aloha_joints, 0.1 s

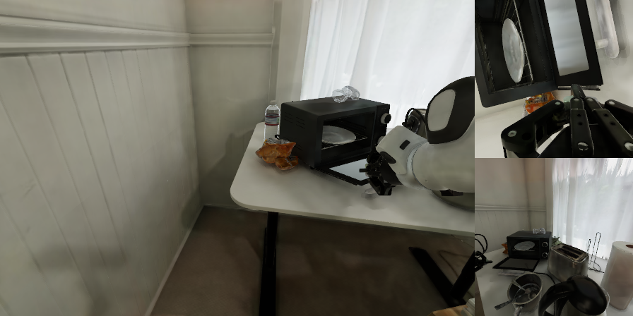R joints 43 11 6 -156 -116 125 76, 387 232 103, 85 -11 -52, -52 8 -85, 0. Camera -93 667 416, 88 -15 -45, -17 -98 -1
[0.751, 0.184, 0.103, -2.729, -2.016, 2.190, 1.326, 0.00]

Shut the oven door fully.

[0.795, 0.265, 0.138, -2.741, -1.962, 2.148, 1.392, 0.00]
